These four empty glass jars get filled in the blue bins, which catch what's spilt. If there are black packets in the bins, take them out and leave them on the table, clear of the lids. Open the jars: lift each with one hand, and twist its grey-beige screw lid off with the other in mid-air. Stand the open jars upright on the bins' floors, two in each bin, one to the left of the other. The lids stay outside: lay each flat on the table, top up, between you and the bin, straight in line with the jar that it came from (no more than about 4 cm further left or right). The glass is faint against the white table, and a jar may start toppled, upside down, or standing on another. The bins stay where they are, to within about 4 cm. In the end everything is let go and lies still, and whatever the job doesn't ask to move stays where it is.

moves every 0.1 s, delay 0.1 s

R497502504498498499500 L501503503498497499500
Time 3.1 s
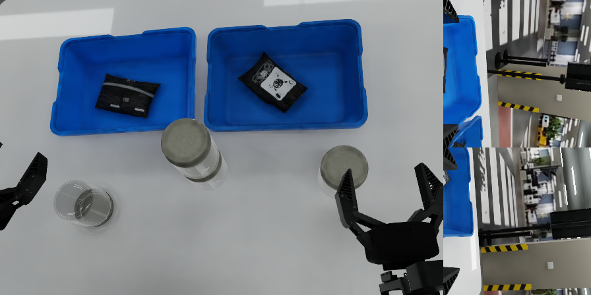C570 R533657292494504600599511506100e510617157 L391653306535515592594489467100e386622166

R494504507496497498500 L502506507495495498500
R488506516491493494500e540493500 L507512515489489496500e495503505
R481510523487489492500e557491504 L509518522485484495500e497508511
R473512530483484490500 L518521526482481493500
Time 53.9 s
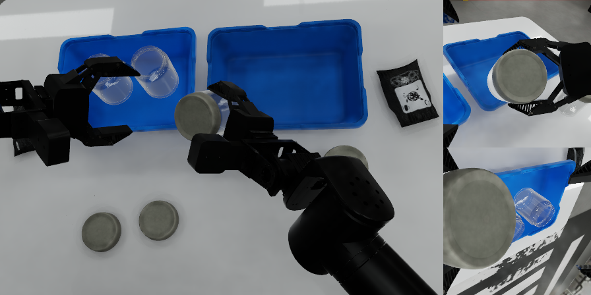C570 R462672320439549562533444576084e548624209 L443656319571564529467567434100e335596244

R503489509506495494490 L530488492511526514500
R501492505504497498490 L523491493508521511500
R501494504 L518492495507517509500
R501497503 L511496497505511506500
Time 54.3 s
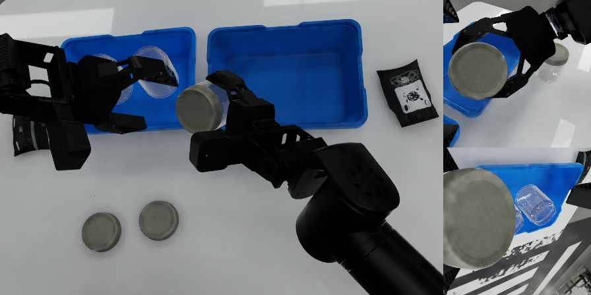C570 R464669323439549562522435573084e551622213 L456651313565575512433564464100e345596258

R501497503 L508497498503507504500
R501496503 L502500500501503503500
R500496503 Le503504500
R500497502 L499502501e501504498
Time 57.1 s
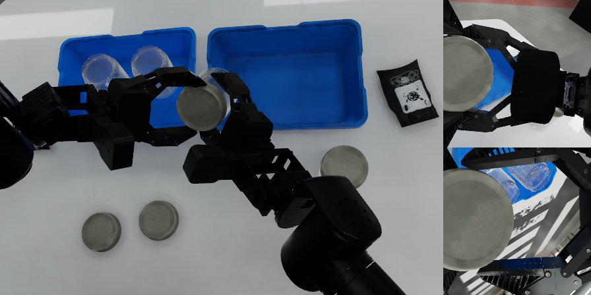C570 R464665326448528581548432555085e543627204 L469658316579556527476568430084e350611248

R504502501506513509490 L497497499485474480490
R504503500505511508490 L498495498486478482460
R505503500503508505490 L499492495491487488460
R503505499500504502490 L499492491496494495460
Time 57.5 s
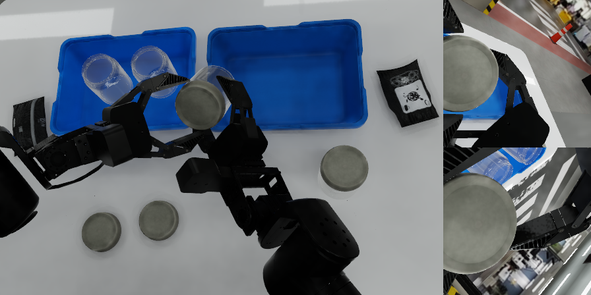C570 R464664326459514590565435540086e536630199 L467658317578542546520553418086e349618235

R506505501 L498490491
R507505502 L499490490
R508506502 L502492492
R508507502499502498490 L503494493
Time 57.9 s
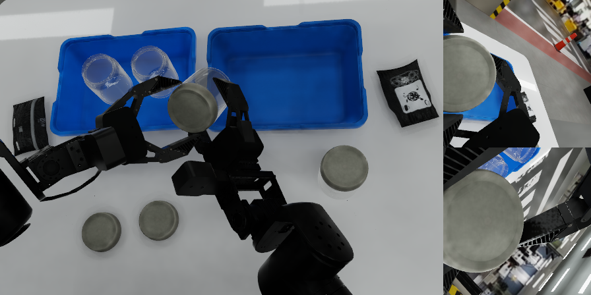C570 R463663326459513590567436539084e535630198 L465656315577541549524552418085e348618232

R509508502499503498490 L504495494
R509507502499502498490 L505495494
R509508502 L505496495
R509508502 L505496495
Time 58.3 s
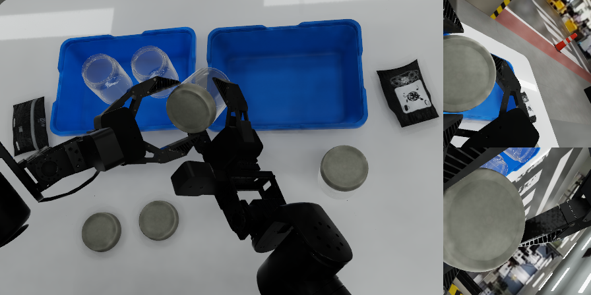C570 R463663326459513591566436539084e534630198 L464655315577541549525552418085e347618232

R509508502 L505496495
R509508502 L505496495
R509508502 L505496495
R509508502 L505496495
R509508502 L505496495
R509508502 L505496495
R509508502 L505496495
R509508502 L505496495
R509508502 L505496495
R509508502 L505496495499502498515
R509508502 L505496495499502498515
R509507502 L505496495500502498514
R501502500 L501499499500500500508
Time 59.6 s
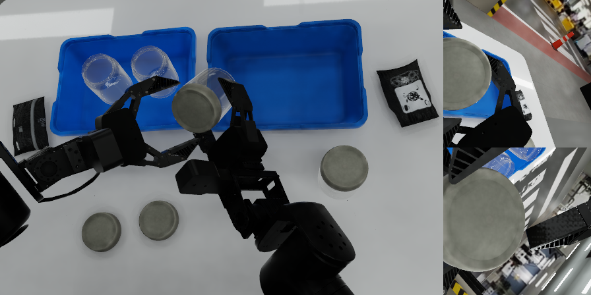C570 R466665327461514591566435538084e535630198 L466654314578540547524551417094e347618232

hold
hold
hold
hold
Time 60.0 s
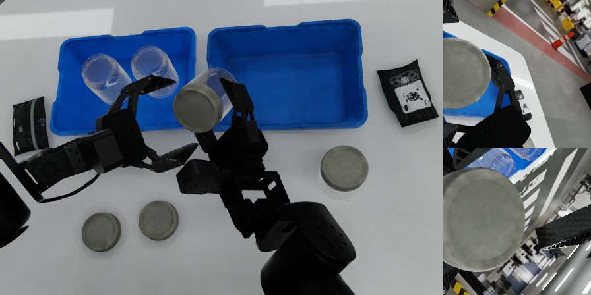C570 R466665327461514591566435538084e535630198 L466654313578540547524551417100e347617233

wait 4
R500500499499499499490 L500500500501503502500
R500500499499498498490 L500500500503505504500
R499500499497495496490 L499501501507511509500
R498502499496492494490 L499502499509516512500
R499499500495490493490 L497501502512520516500
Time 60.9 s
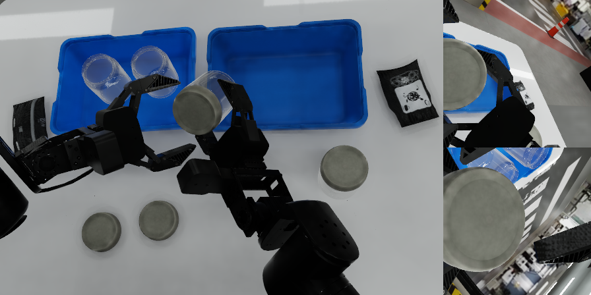C570 R465666326458519588561434544084e537629199 L466654313580545540509557418100e347615236

R499500500494489492490 L497502502513523518500
R499499500495489491490 L497501504514524518500
R499499500495489491490 L496502504514523518500
R499500499494488491490 L497501504514523518500
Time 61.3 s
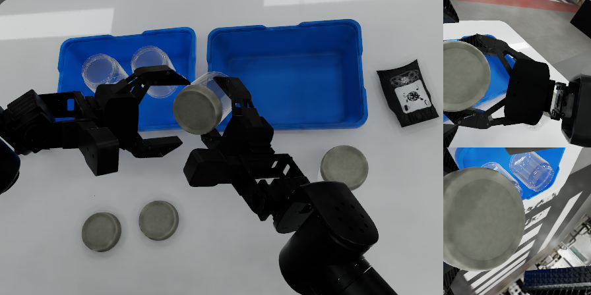C570 R465668325448532579545432558084e544626204 L465655312577559523468568434100e347609247

R499499499494488492490 L497501504514524518500
R500498500496490493490 L497500505512521516500
R500499500496492493490 L497501505510517514500
R499499500497494495490 L498501503508512510500e512496514
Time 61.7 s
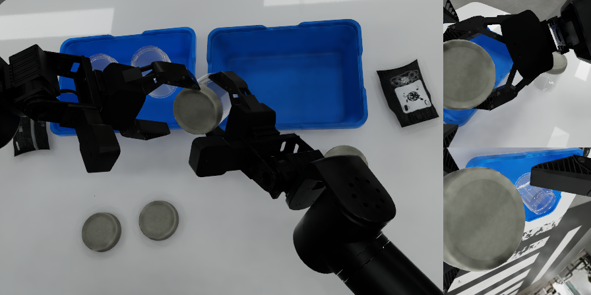C570 R464668324441543568530433568084e549623210 L464656313568572512437566459100e351604257

R500498501498496497490 L498501502505509507500e509498509
R500499500499497498490 L499500501502504503500
L500499503
hold
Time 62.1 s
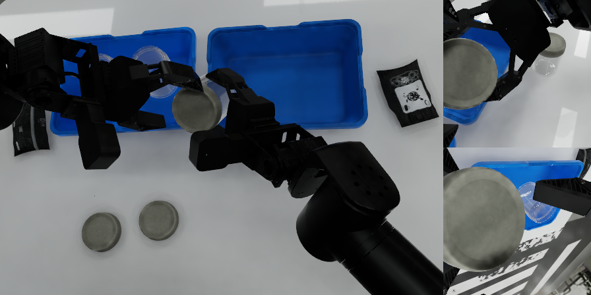C570 R464668324439548563522434572084e551622213 L464656314561578509426561473100e354602262

hold
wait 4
L500501500
L501502499
L503505499
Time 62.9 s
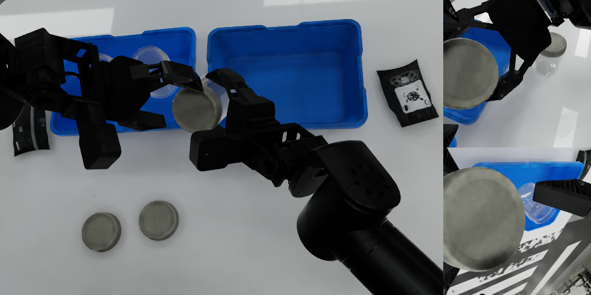C570 R464668324439548563521434572084e551622213 L464656314561579509426561473100e354602262

L505507498
L505506498
L504505499
L502503500
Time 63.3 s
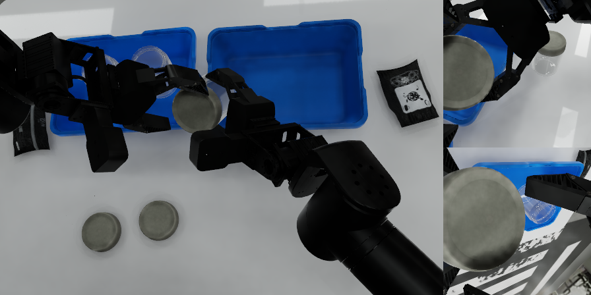C570 R464668324439548563521434572084e551622213 L466658313561579509426561473100e356603262

hold
L500501500500500500460
L501501500500500500460
R500500501501502502490 L501500500498496497460
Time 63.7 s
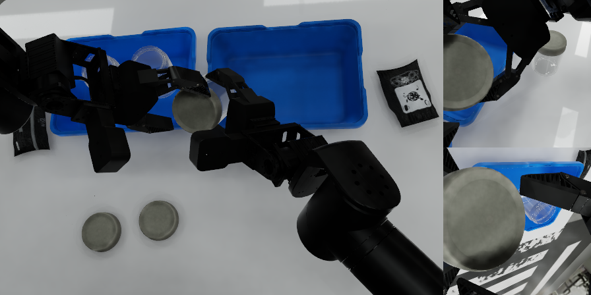C570 R464668324439548563521434572084e551622213 L466659313561579510426561473092e356604261

R501499501502504503490 L501499500496492494460
R500498501505509507490 L501499499490483487460
R500496503507512510490 L502498498486476481460
R499497501507513511490 L501500495484473479460
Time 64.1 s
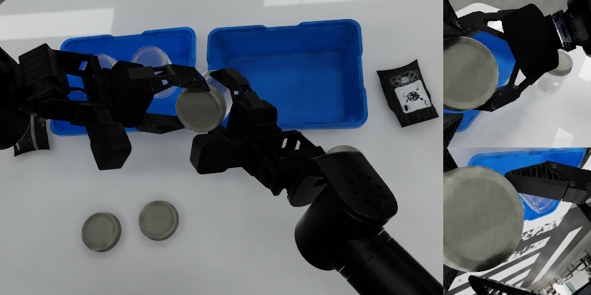C570 R465668325442541570532432566084e549623210 L467657315569570515442567455083e353607256

R499496500507513511490 L501500496483472478460
R498496499507513511490 L500501498482471477460
R498497499508513511490 L499500500483471477460
R497499498507511510490 L499498498485475480490
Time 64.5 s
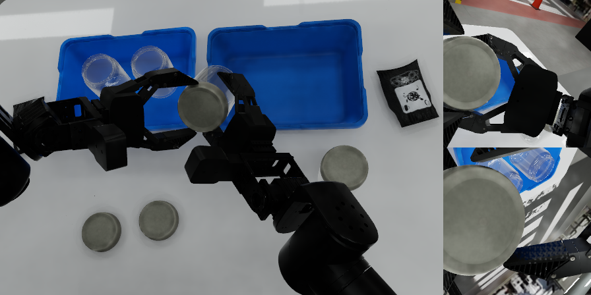C570 R466666327451527583551432552084e543627203 L467657315579553530484566427083e349614243

R499500498505511509490 L497498498486478483460e507520464
R503500500503508505490 L496496496491486490460e504513473
R505501501502504502490 L494495493495493495460
R508500503502503500490 L495493493498498498490
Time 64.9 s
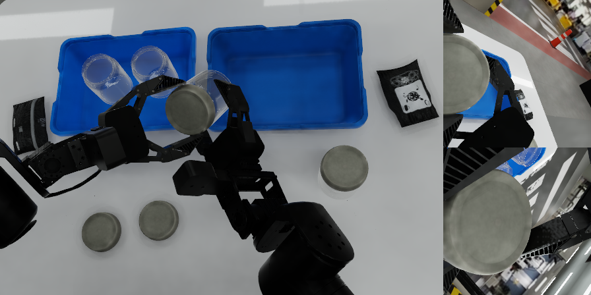C570 R463665325459515590565436540084e535630198 L466655315579540547523552418085e350621230

R509502504500503499490 L496494492
R510503505500503499490 L499495493
R512504505500503499490 L501496494
R514505506500504498490 L503498494
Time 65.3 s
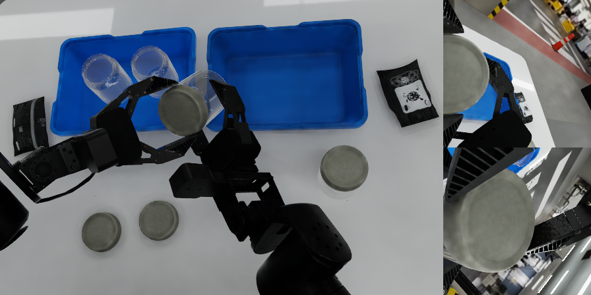C570 R462664325458513590566437540084e535630198 L464653314578540548525551418085e348620228

R515505506499504498490 L503498495
R515505506499504498490 L503498495
R514506506499503498490 L503498495
R514506506500503498490 L503498495
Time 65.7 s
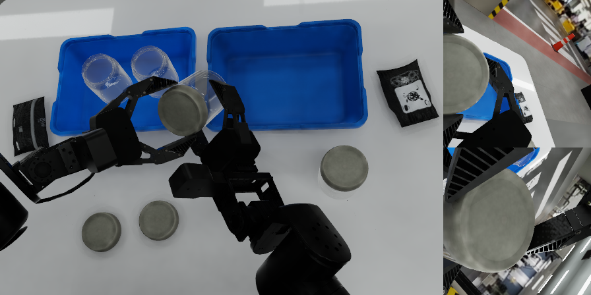C570 R462664325458513590566436540084e535630198 L464653314578540548525551418085e348620228

R514506506500503498490 L503498495
R515505506500504498490 L503498495
R515505506499504498490 L503498495
R514505506499504498490 L503498495
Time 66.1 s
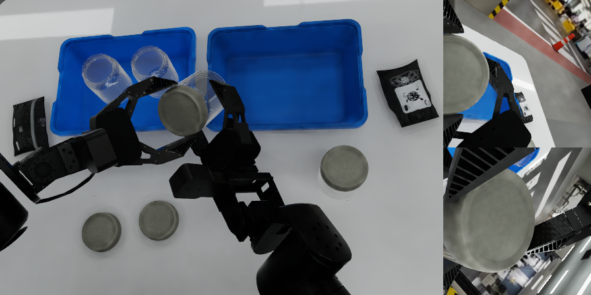C570 R462664325458513590566436540084e535630198 L464653314578540548525551418085e348620228

R514505506500503499490 L503498495
R514506506500503499490 L503498495
R514505506499503498490 L503498495
R514505506499504498490 L503498495
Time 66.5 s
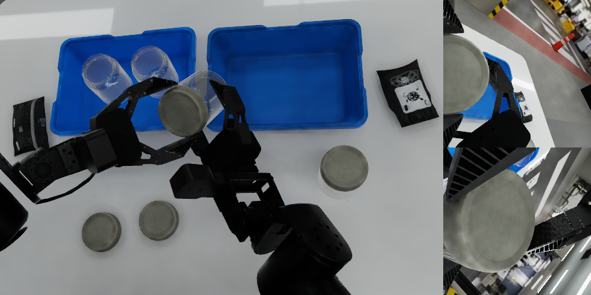C570 R462664325458513590566437540084e535630198 L464653314578540548525551418085e348620228

R514505506500504498490 L503498496
R514505506500503498490 L502498496
R513505505500503498490 L502498496
R513504505499503498490 L502498497
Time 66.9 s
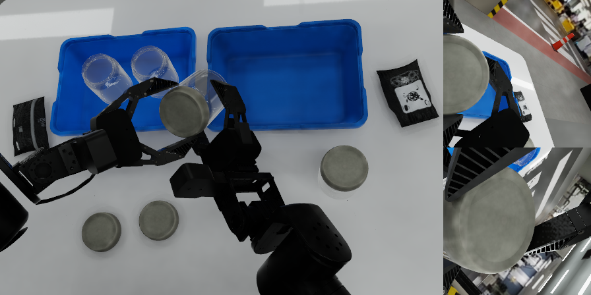C570 R462664325459513590566436540084e535630198 L464653313578540548525551417085e348620228

R512504505499503499490 L502498497
R502500501 L500500499500500500460
L500501499500500500460
L500501500500500500460
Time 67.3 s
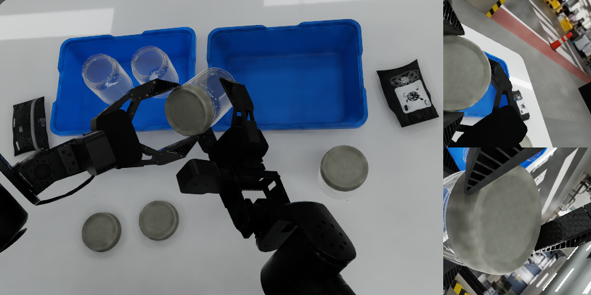C570 R466665327461515591566436538084e535630198 L465652312579540547524551417082e348620228

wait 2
R501501501 L499499498
R502503503 L498497497
R505507508499501501490 L498495494499500501490
R507511512498501501490 L498493492
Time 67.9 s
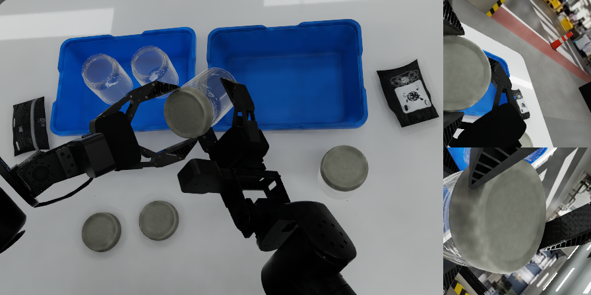C570 R466666327462514591567436538084e535630199 L464653311578541547524550417082e348619227

R513516523489503508490 L506507486494501503490
R517518534481505515490 L512525482488500507490
R523515546475508520490 L522540476483501509490
R525517550470510523490 L527548474481501511490
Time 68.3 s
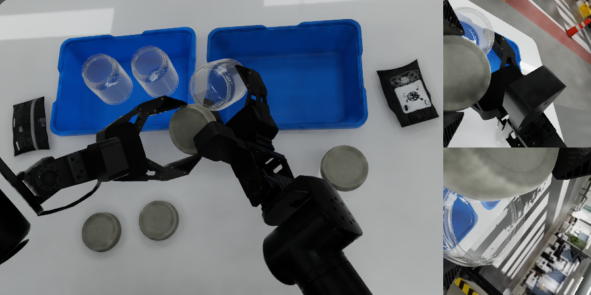C570 R470672335463524590575451544084e532632203 L465658306575550543521543412082e349620228

R522519547475509520490 L527554474480501512490
R518522541480507516490 L528554474480501512490
R511537528486505511490 L524553477482501511490
R506542520491503507490 L523551479484501510490
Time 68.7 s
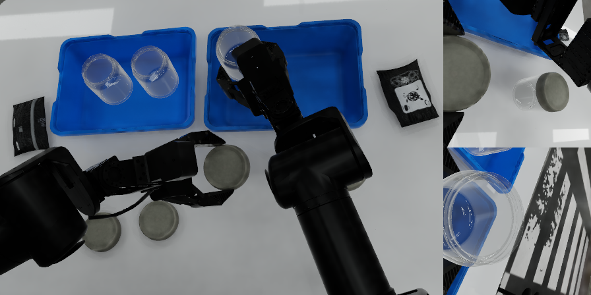C570 R479683354463547580590494544084e523633221 L477683293564574521514516402082e367628235

R500546508495501503490e497494525 L515548486488500508490e536509506
R499543505e499494522 L512543490491500505490e529507502
R498534501 L505539496495499503490
R498525498 L502534498
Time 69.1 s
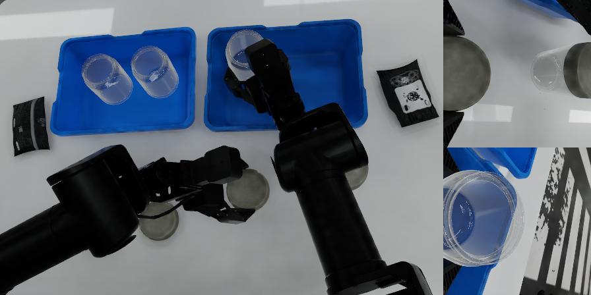C570 R480697359463549579591500542084e521632230 L483700287557581509513502401082e379631238

R498512499 L500528501
R498506499 L500524500
R497502499499498501517e508496506 L500515502
R497502499499498501517e510496506 L500509501
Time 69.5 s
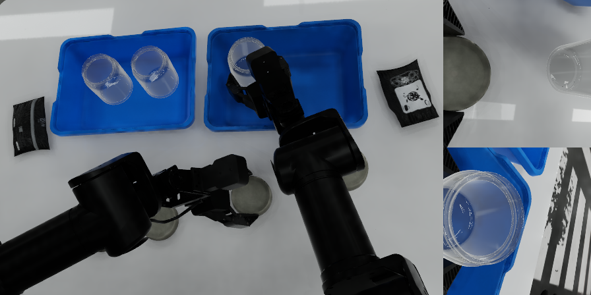C570 R479703359463550578591501542084e519631233 L483712287557582507513500401082e382633237

R501502500500499499516 L501503502
R500504497499499499509 L501500502
R499505496 L501500502500500500519
R500505497 L501501502500500500519
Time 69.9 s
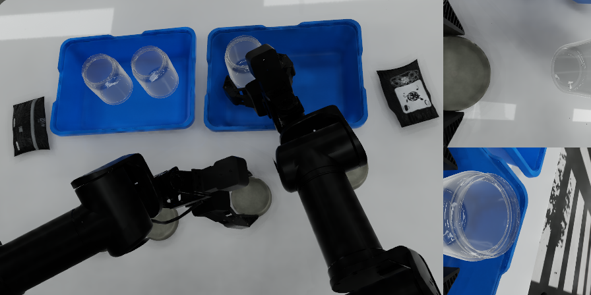C570 R479702359463550578590501543100e521630234 L483714287557582507513500401082e383633237

R499504497 L501501502500500500517
Re505498502 L501499502500500500510
Re505498502 L501498501
hold
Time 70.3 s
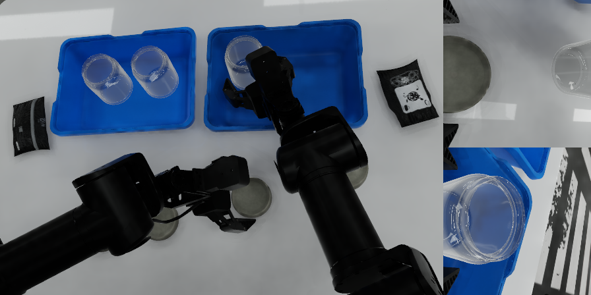C570 R479704358462550578590501543100e522630234 L483714287556582507513499401100e383633237

hold
hold
hold
R502494496 L499492500
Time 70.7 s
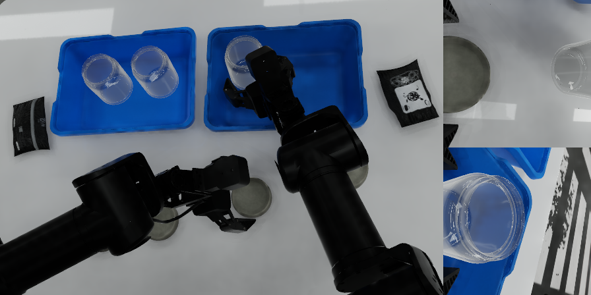C570 R479703358462550578590501543100e522630234 L483714287556582507513499401100e383633237

R504488493 L498484500
R509477484 L495466501
R511468476 L492452502501501500500
R513462472 L490441509507508499500
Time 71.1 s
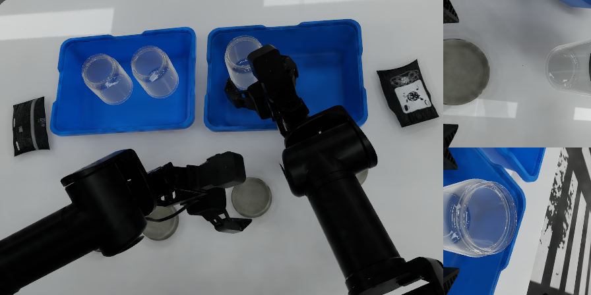C570 R481697355462551577590501543100e528630229 L481705286555583506513499401100e379631238

R511461471 L487440513512515499500
R513464471 L480443522520526501500
R514466471 L478443528526534502500
R521476466501495500500 L473445534530538503500
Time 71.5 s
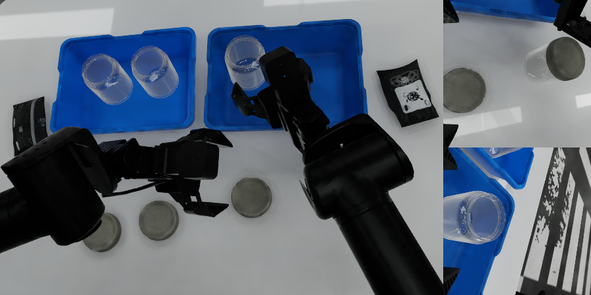C570 R487682344462550578590501543100e541628216 L476682292558581507485519403100e366621248

R527484461501491500500 L472446534532540502500
R538498454500486500500 L471450535530538503500
R542504450500483501500 L472454535528535503500
R550512448500482500500 L479462530522528502500
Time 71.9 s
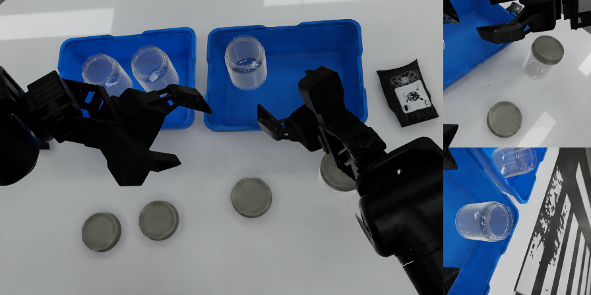C570 R496675331451548573584501555100e553620205 L467662303560580508442550436100e352604258

R550514447500481500500 L481471524517521502500
R552516447499481499500 L489483515511512501500e498491504
R552515447499482499500 L493491511506505501500e500498501
R550515450500483499500 L498498503
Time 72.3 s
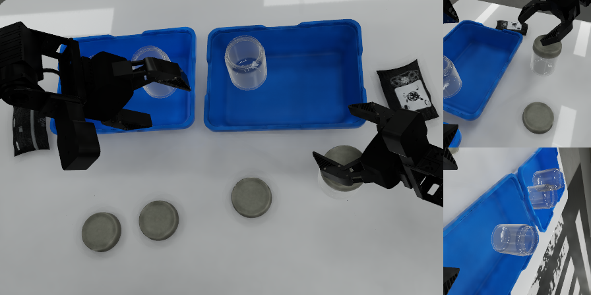C570 R516679308430546554562501579100e565607198 L460650312561579509425560473100e349594263

R548516452500483500500 L499499502
R537519465499487500500
R526522478500491499500
R508525490500495500500
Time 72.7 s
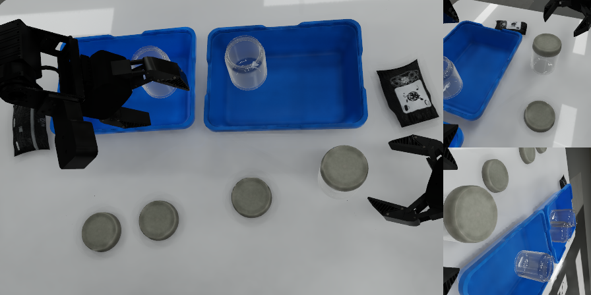C570 R533685290420546537542501591100e565608201 L460649312560579509424560475100e349594263

R500527500
R495520503
R497514503
R499507502
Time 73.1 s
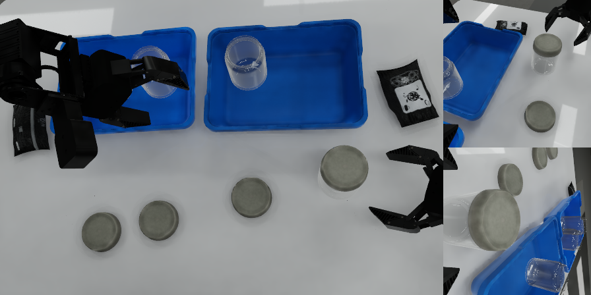C570 R533693289419546535540501592100e560615207 L460649312560579509424560475100e349594263

R499502501
hold
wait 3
R494503501
R489506504
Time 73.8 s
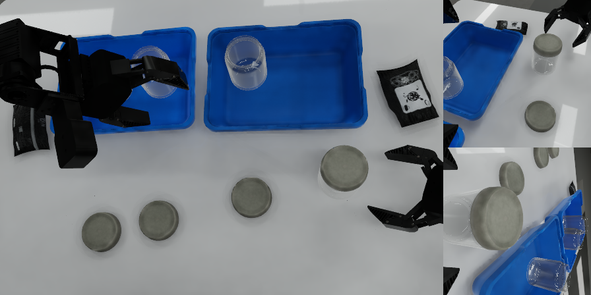C570 R533695290419546535540501592100e558616208 L460649312560579509424560475100e349594263

R476512510
R467516515
R468515514
R475512512
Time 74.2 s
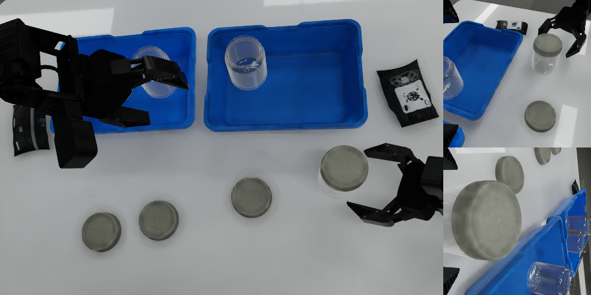C570 R523700293419546535540501592100e555619210 L460649312560579509424560475100e349594263

R487507508500500500460
R493503504500500500460
R499501502501500500460
R499501501500500500460
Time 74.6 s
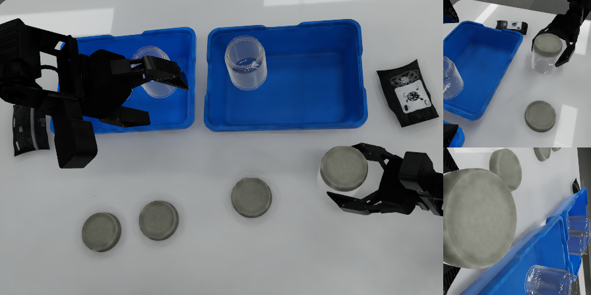C570 R518703296418546535540501592084e552621213 L460649312560579509424560475100e349594263

R499501500500500500460
R499501500500500500460
hold
hold
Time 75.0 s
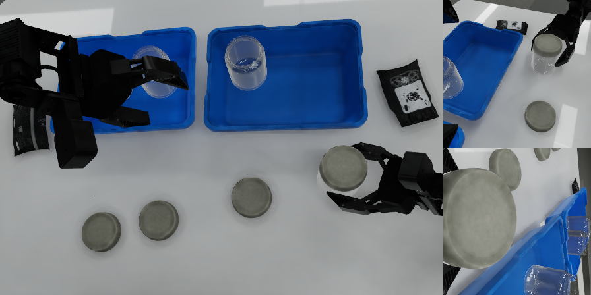C570 R518703296418546535540501592084e552621213 L460649312560579509424560475100e349594263

hold
R500497500
R500493499
R501481499
R501471501
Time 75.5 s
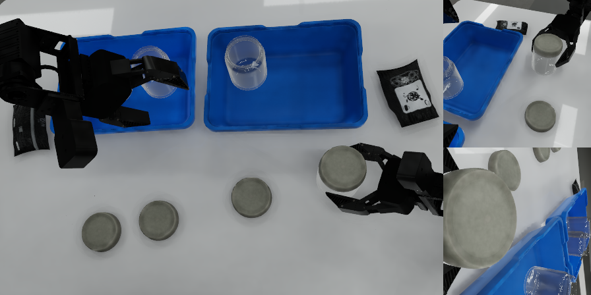C570 R518701295418547534540502592084e554620211 L460649312560579509424560475100e349594263

R496464505503500499490
R489463505504500498490
R477464511508499495490
R467467515511498493490
